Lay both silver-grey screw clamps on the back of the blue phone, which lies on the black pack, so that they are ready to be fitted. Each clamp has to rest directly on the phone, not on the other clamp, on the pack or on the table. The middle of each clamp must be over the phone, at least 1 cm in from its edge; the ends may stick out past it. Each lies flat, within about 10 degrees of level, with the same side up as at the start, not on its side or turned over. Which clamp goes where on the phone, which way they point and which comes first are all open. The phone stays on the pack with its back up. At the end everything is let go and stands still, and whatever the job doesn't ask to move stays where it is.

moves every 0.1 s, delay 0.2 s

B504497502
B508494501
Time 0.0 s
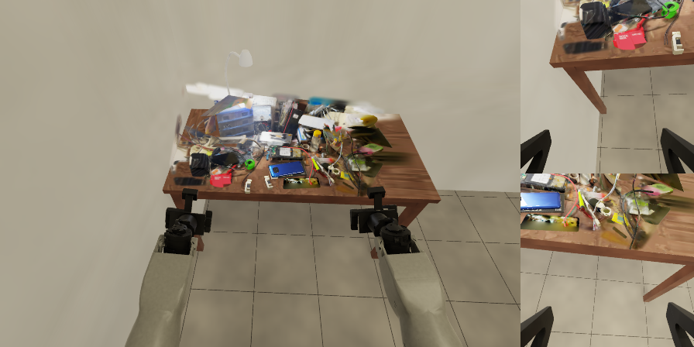C550 R588681363506560580599486502089e581653212 L445684362491562578599517498089e452653211 E500551

R499498501 B512491500
R500498501 B514488500
B515487500
B515487500
B515487500
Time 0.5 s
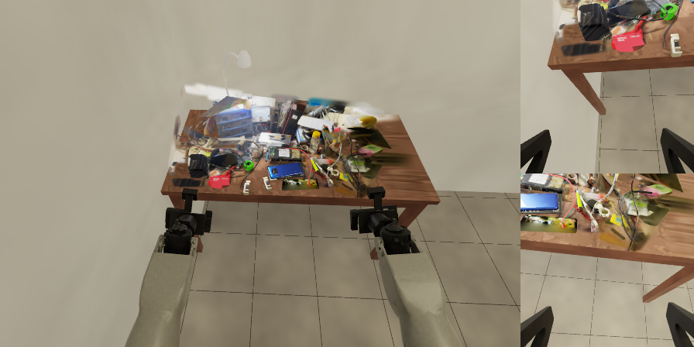C549 R587681366507560580599486501089e578652214 L444683367492562578599517497089e449652216 E500551

B515487500
B515488500
B516488500
B516488500
B516487500
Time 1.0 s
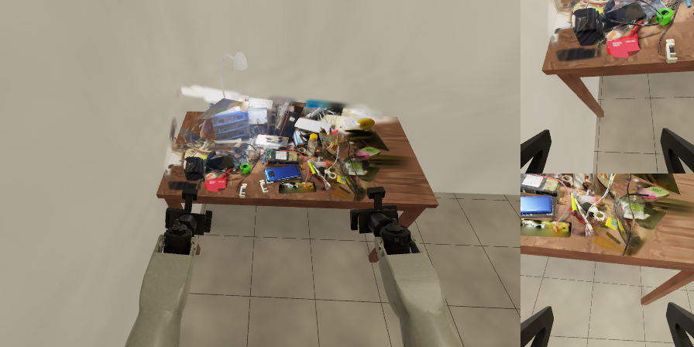C550 R588680367506560580599486502089e581651215 L445682366491562578599517498089e452651215 E500551

B515487500
B515487500
B515487500
B515487500
B516487500
